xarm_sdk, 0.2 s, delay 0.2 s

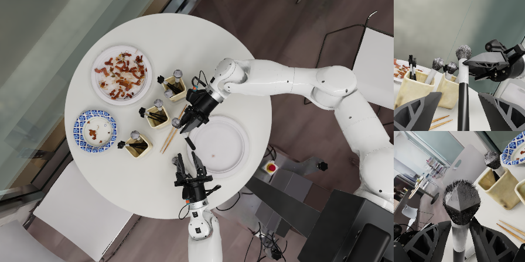R 537 -53 196, 24 93 -28, 57 -37 -74, 18. L 474 18 176, 69 -72 2, -67 -63 40, 41. Camera 457 -30 1112, 3 -5 -100, -87 -49 0
right.set_servo_cartesian([537.2, -53.1, 196.3, -110.6, -37.9, -1.5])
right.set_gripper_position(214)
left.set_servo_cartesian([473.6, 18.2, 176.2, 86.8, -66.2, 46.7])
left.set_gripper_position(487)

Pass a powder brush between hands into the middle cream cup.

right.set_servo_cartesian([559.4, -52.4, 235.8, -122.2, -47.3, -0.4])
right.set_gripper_position(0)
left.set_servo_cartesian([442.7, 54.7, 164.7, 120.0, -65.8, 19.8])
left.set_gripper_position(492)
